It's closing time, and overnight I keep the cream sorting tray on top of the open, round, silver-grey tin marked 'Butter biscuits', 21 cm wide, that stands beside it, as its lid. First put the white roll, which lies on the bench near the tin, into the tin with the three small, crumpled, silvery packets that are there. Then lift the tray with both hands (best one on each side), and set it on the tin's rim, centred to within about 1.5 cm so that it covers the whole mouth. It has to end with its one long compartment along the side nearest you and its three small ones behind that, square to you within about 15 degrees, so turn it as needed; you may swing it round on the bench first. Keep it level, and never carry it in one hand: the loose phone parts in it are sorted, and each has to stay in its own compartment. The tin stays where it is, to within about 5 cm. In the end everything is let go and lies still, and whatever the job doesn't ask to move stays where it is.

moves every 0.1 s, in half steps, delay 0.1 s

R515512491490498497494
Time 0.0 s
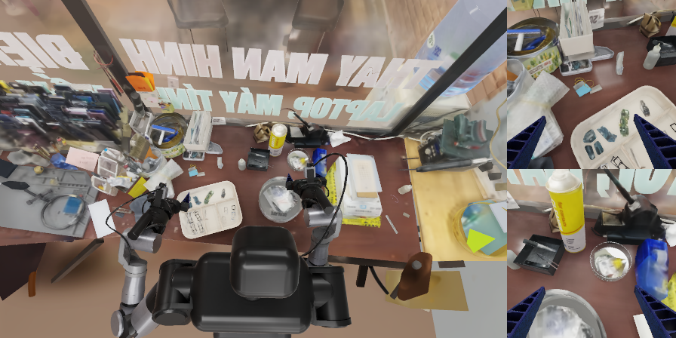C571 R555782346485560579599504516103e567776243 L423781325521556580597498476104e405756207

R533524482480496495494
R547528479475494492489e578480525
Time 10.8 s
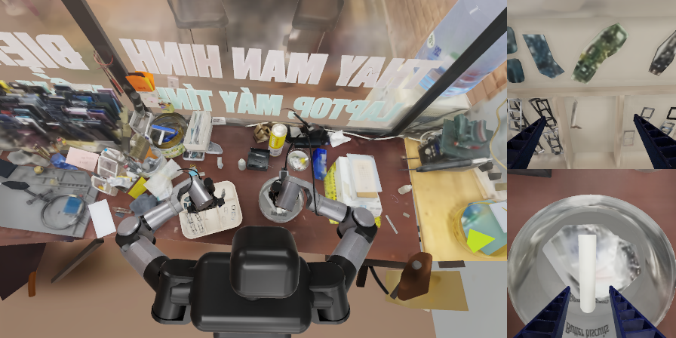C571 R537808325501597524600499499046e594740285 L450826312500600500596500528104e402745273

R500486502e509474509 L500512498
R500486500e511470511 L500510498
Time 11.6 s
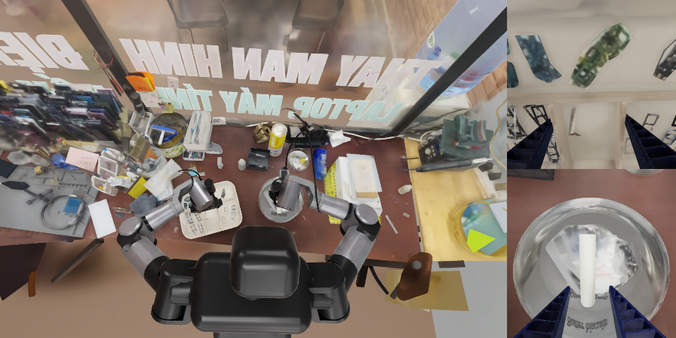C571 R537805325501597525600499499046e595736287 L450828312500600500596500528081e402746273

L500502496500500500460
L500502496500502500460
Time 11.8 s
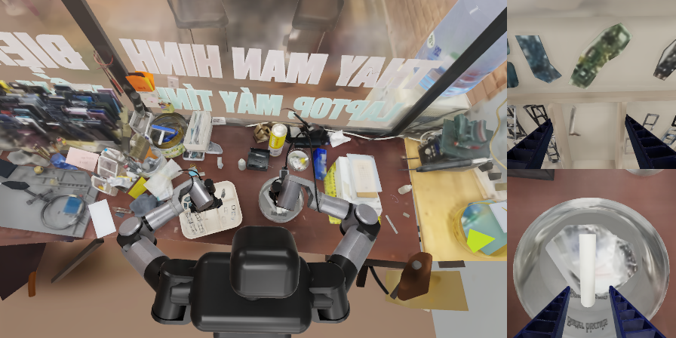C571 R537805325501597525600499499046e595736287 L450828312500600500596500528081e402746273

hold
hold
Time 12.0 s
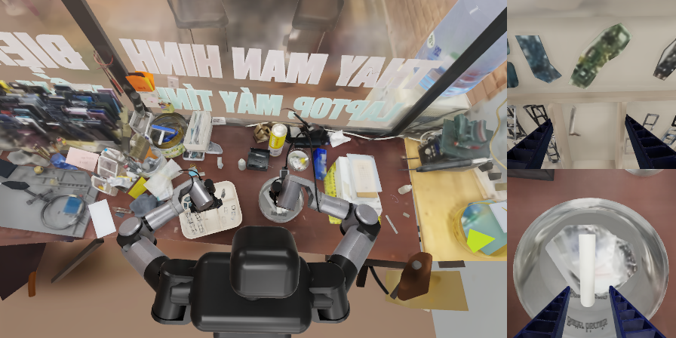C571 R537805325501597525600499499046e595736287 L450828312500600500596500528081e402746273

L500500498500492500490
L500500498500486500490
Re506480506 L500500498500476500490
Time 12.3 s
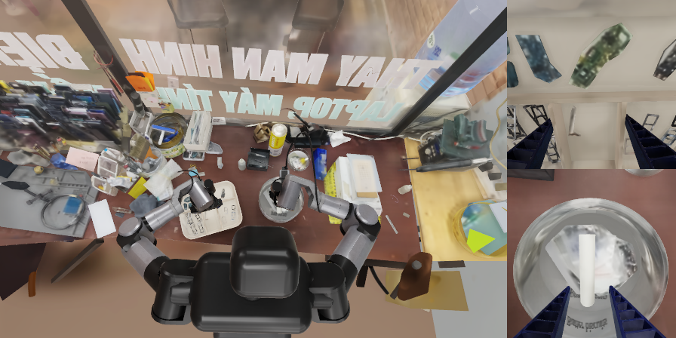C571 R537805325501597525600499499046e595735287 L450828312500600500595500533081e402746272

Re507478508 L500500500500468500490
L498500500500458500490
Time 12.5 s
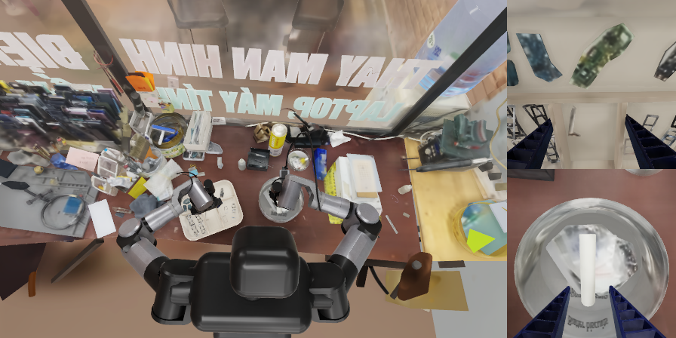C571 R537804325501597525600499499046e595734287 L450829312500600500590500544081e402747272

L498498502500450500490
L500498502500450500490
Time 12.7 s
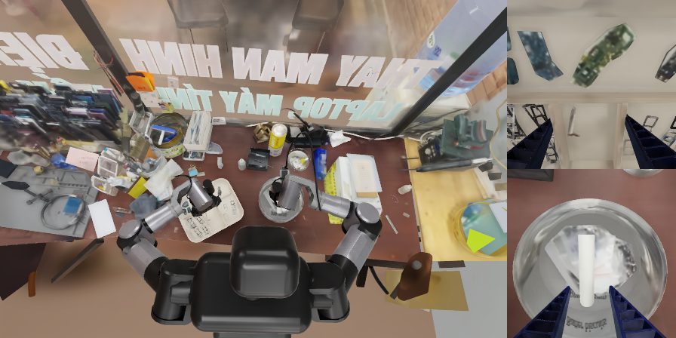C571 R537805325501597525600499499046e596734287 L450829312500600500580500560081e402748271

L500498502500450500490
L500498502500448500490
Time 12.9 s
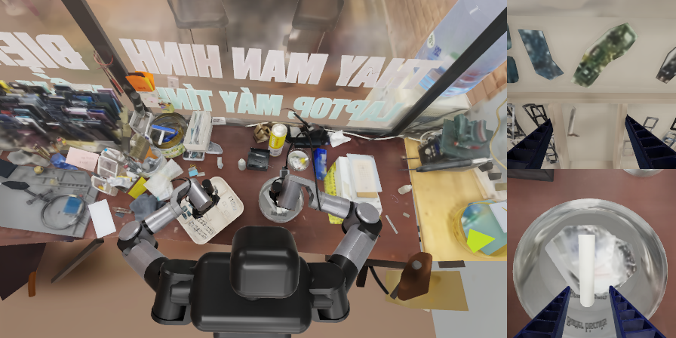C571 R537805325501597525600500500046e595734287 L450829312500600500562500578081e402750269

Re504482506 L500498502500450500490
Re504482506 L500498502500450500490
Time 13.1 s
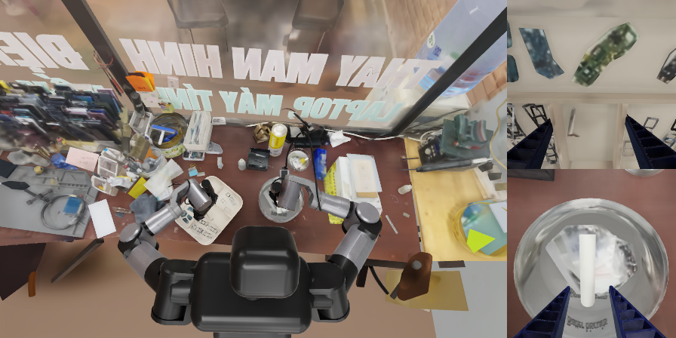C571 R537805325500597524600500499046e596733288 L450829312500600500551500586081e403751268

L500498502500448500490
L500498500502450500490
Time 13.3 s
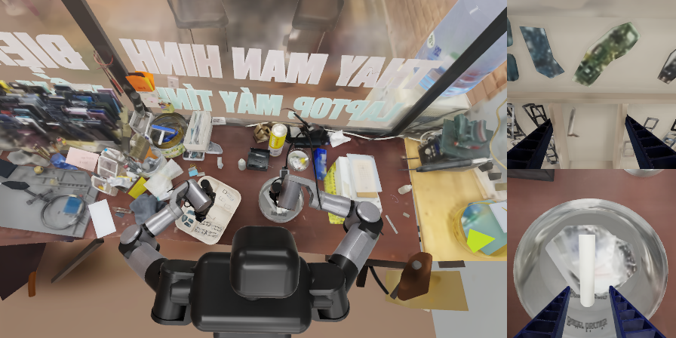C571 R537805325501597525600499499046e596732288 L450829312500600499532501595081e403752267

L500498500502450500490
L502498502500450500490
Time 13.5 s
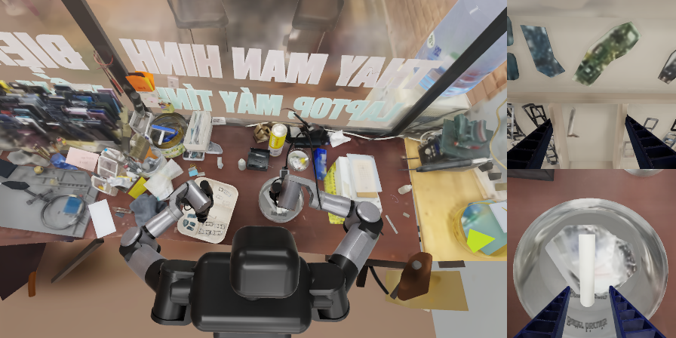C571 R537805325501597525600499499046e596732288 L450829312500600500513500599081e403754265

L502498502500450500490e502504496
L502498502500450500490e498502494
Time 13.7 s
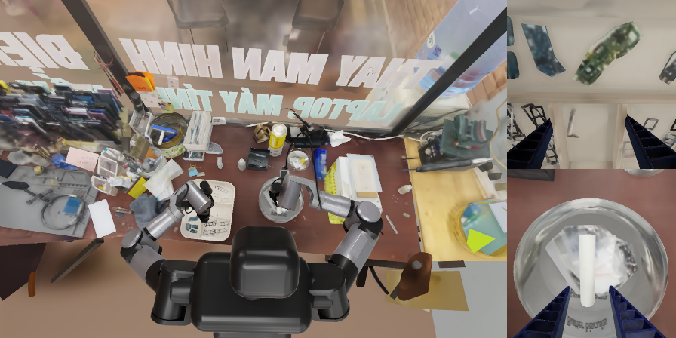C571 R537805325501597525600499499046e596731288 L450829312500600500493500600081e404754264

L500498500500450500490
L500498502502450500490
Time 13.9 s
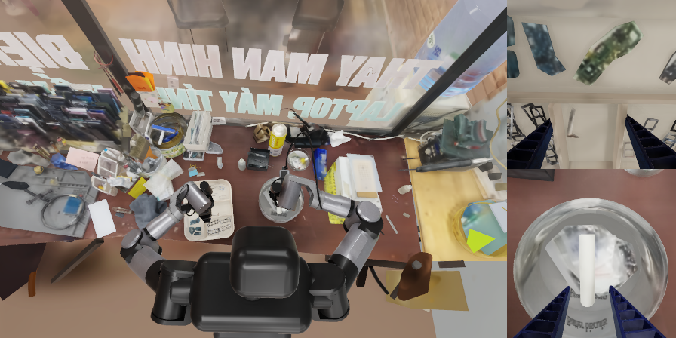C571 R537805325501597525600499499046e596731288 L450829312500600500474500597081e404755263

Re502488504 L502498502502450500490
Re502488504 L502498502500450498490
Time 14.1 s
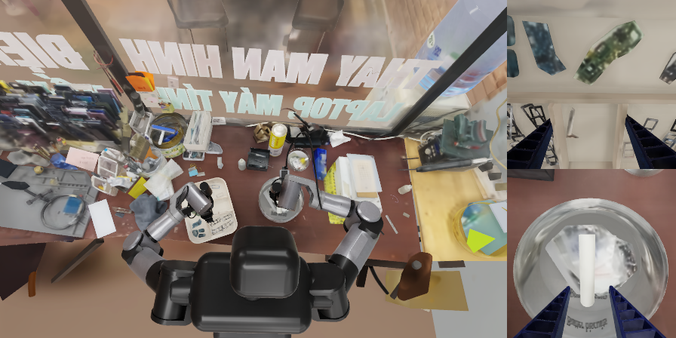C571 R537805325500597524600500499046e596731288 L450829312499600500456500590081e405757262

L502498500500450498490e502504496
L500498500500448500490e500502498
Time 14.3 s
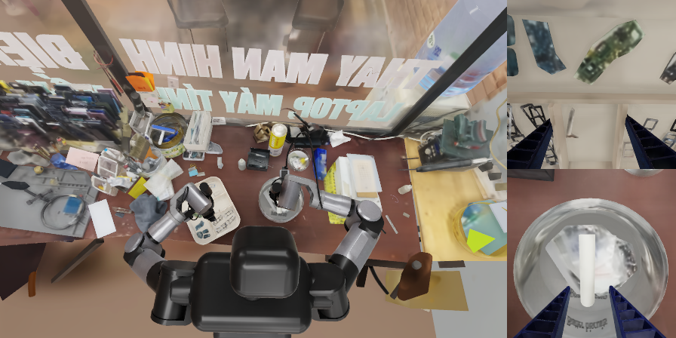C571 R537805325501597525600499499046e596730289 L450829312500600500439500579081e405758261

L500498500500450500490
L502498502500450500490
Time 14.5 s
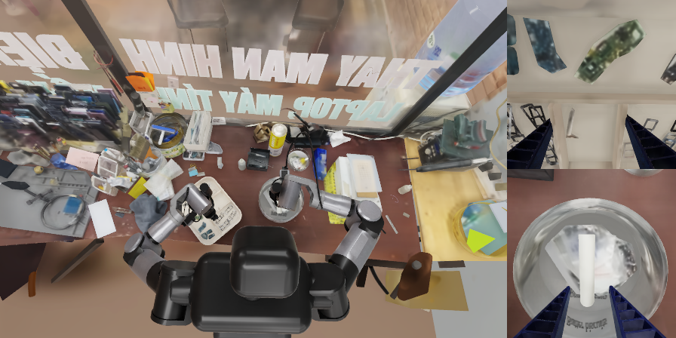C571 R537805325501597525600499499046e596730289 L450829312500600500422500562081e406759260

L502496502500450500490
L502496502502458500490e502500500
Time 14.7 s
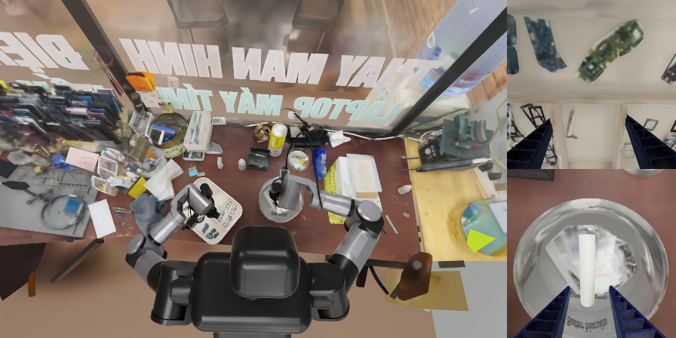C571 R537805325501597525600499499046e596730289 L450829311500600499412500547081e407760260

L502498502502464500490e494494502
L502496504500474500490
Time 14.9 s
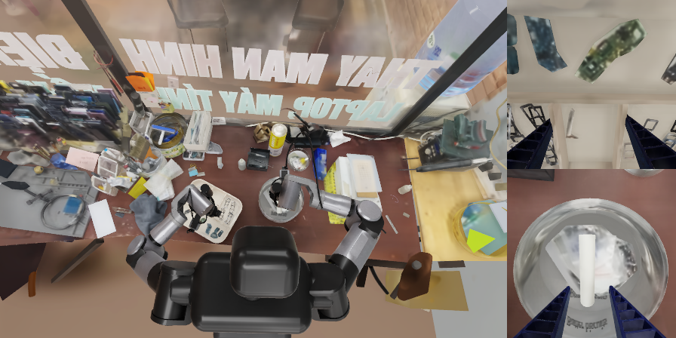C571 R537805325501597525600499499046e596730289 L450829311500600500407500537081e407760260

L502496504500482500490
L502496506502492500520
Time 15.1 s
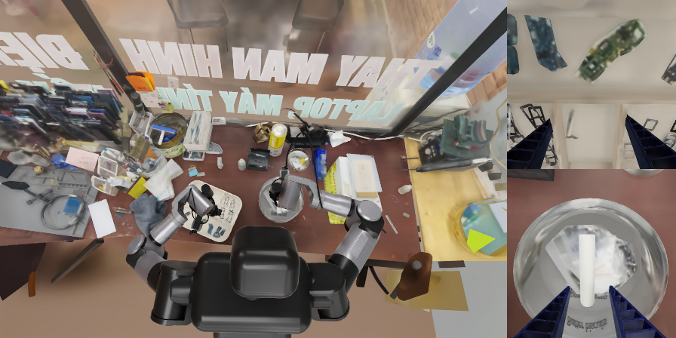C571 R537805325501597525600499499046e596730289 L450829311500600499405500531081e407760260

L500498506502498500520e494492504
L500498504502500498516e492492505
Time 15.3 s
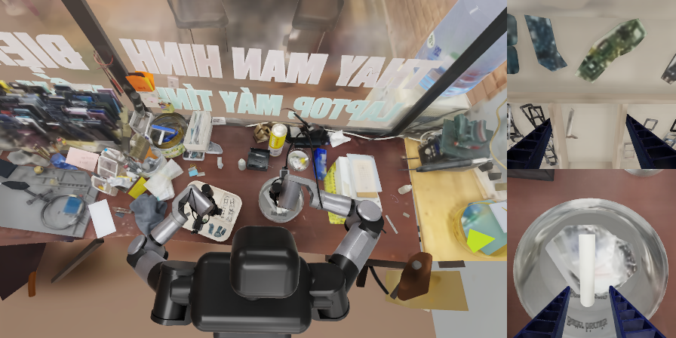C571 R537805325501597525600499499046e596730289 L450829311500600500405500530098e407760260

L500496504
L502496504
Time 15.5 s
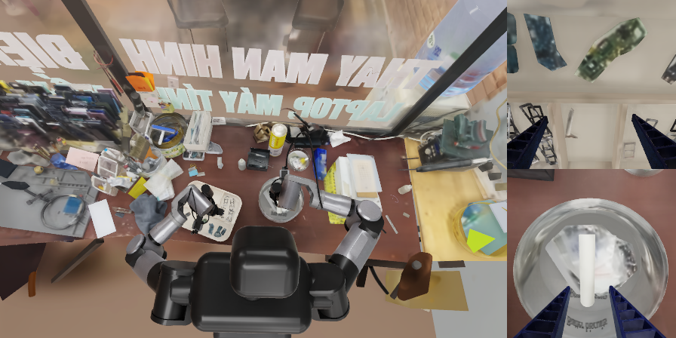C571 R537805325501597525600499499046e596730289 L450829312500600500405500530100e407759260

L500496504
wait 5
R490500495500500502500 L500484500
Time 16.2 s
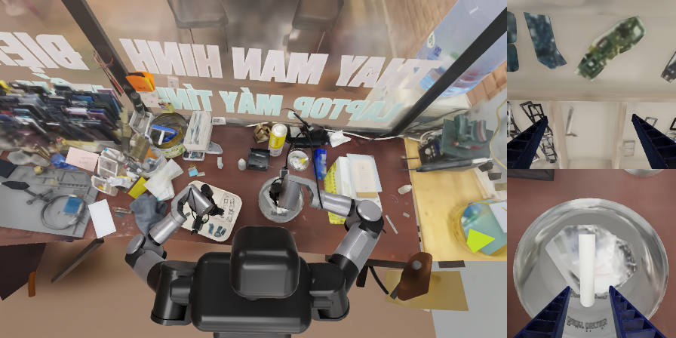C571 R537805325501597525600499499046e596730289 L450828312500600500405500530100e406759260

R479500489500502504500 L500466500
R467502484498504506500 L500450502500504502500
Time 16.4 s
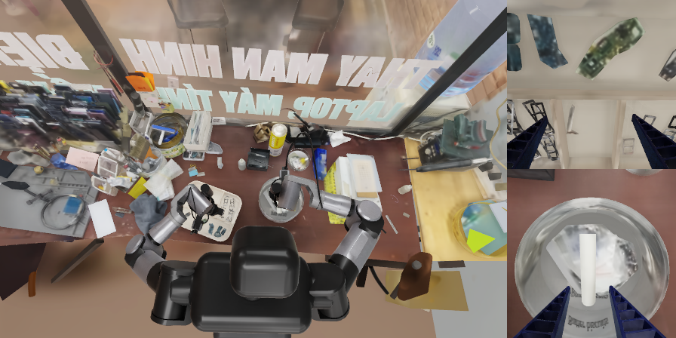C571 R535804324499597525600502498046e595731289 L450824312500600500405500531100e406758261

R465504480498506506500 L500444502500508502500e476460530
R463502480499506508500 L502448504502522500492e466448532
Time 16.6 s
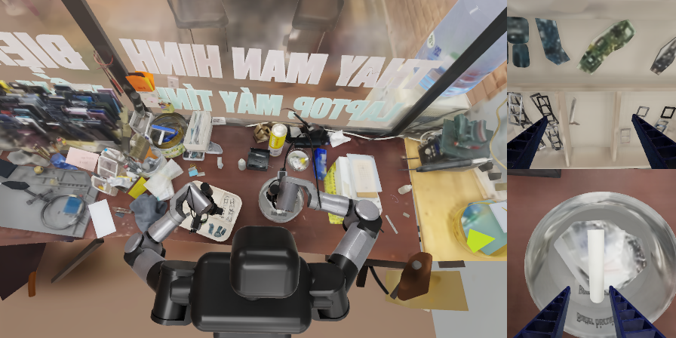C571 R532805323498597524600503495046e594731289 L450819312500600499405500533100e404755263

R462502478499504508500 L498454502502534500492
R461502481500504506500 L500476500500548500486
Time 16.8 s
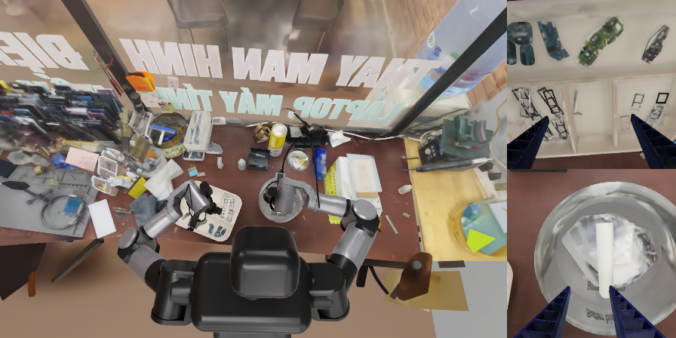C571 R527805320495597524600507493046e592733290 L450814312500600500413500550091e401750266

R461502481500504506500 L498494502500560500490
R462502478498504506495 L498502500500574500485e479456519
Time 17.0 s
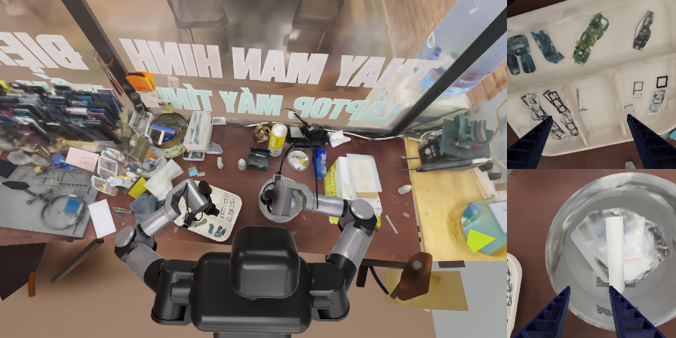C571 R523805318494597524599509491046e590735290 L451813312501600500429501571081e399746268

R464502478498506506495 L496502500500584502489e479454521
R462502478498506506500 L494502500500590504485
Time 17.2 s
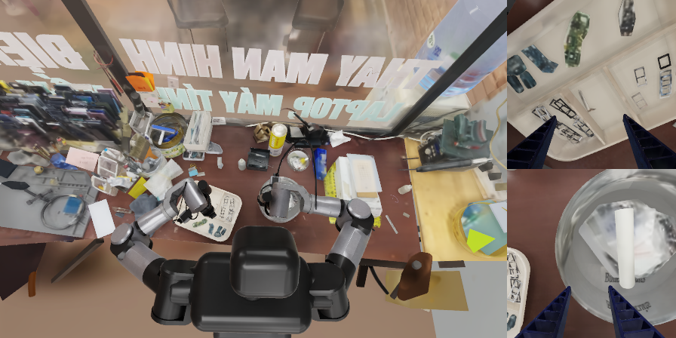C571 R520805317492597524599511489043e589736291 L450813312500600500449500586074e397743269

R462502478498504506500 L498502498500594502490
R462502478501504508500 L498502500500594500485
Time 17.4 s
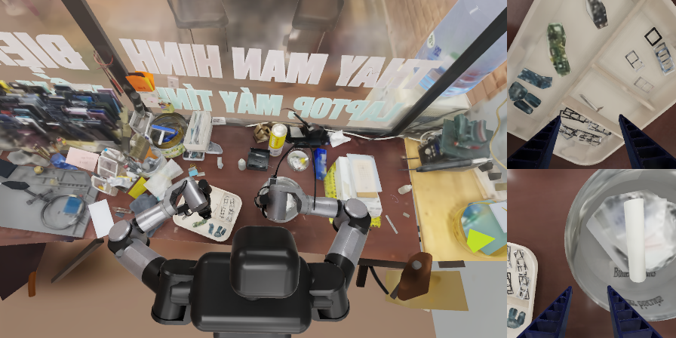C571 R516805314490597524598514486042e586738291 L451813312500600500493500600062e397739271

R462502478500506506500 L498502500498594500490
R462502476498504506500e480504507 L496502500500594502485
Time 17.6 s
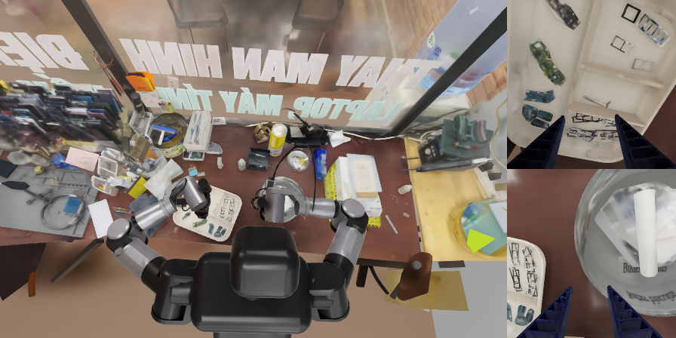C571 R512805312488596524597516483042e584739292 L450813312501600500530500595053e396737273

R462502478498504506500e480502507 L496502502500594502490
R465502480498504506495 L496502500498590500485
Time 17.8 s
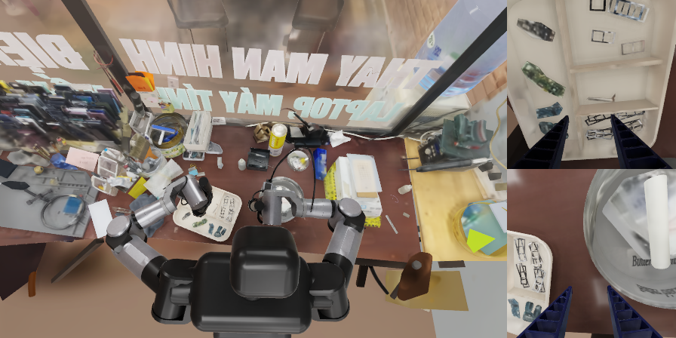C571 R509806310487596524597517482042e583739292 L450813312500600500556500583046e397736274

R463502480501504508495 L496502502500586500490
R463502480501506508500 L496502500500574502489
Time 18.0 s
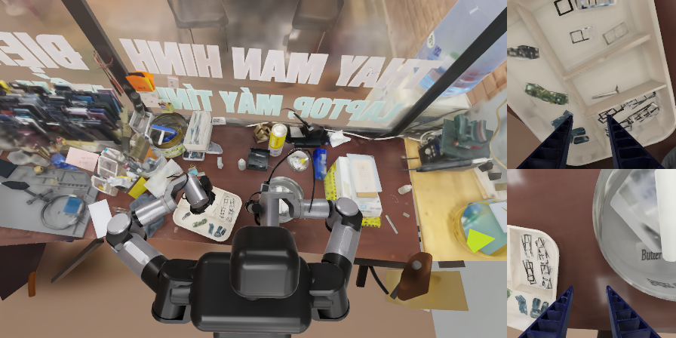C571 R504806308484596524596521479038e580741292 L450813312500600500584500554036e397734276

R460502477498504506500 L498502498500560502493
R462502478498504506500 L478500505502542496500
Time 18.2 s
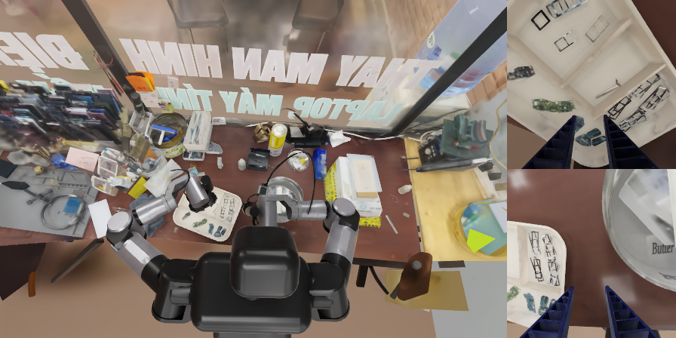C571 R500806306482595524595523477038e578742292 L450813312501600500594499535031e397733276

R464502478498506506500 L457500513503528492500
R464502478498506506500 L441502516505524492500
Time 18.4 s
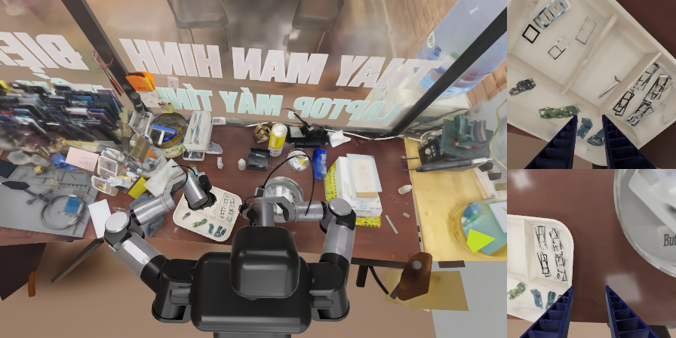C571 R498806304481595524594525475038e576743292 L446813314504600502596496527031e394731274

R462502478498504506500e474504506 L439502514507526489500e463480454
R465502480498506506495e476502506 L437502514507526489500e467482454
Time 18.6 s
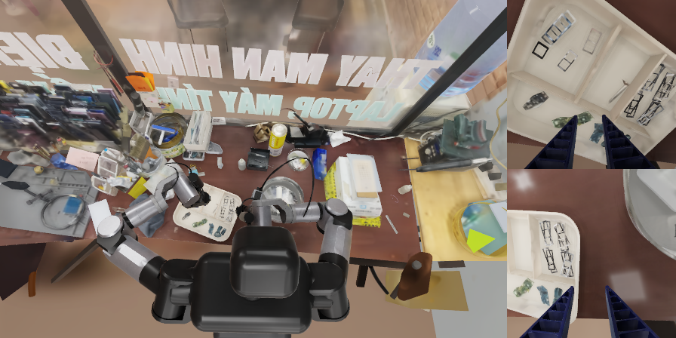C571 R494806302479595524593527473038e573744292 L440813315508600504598491515031e391728270

R463502482500506506495 L437502512505526488500
R463506480500504506500 L435502514505526488500
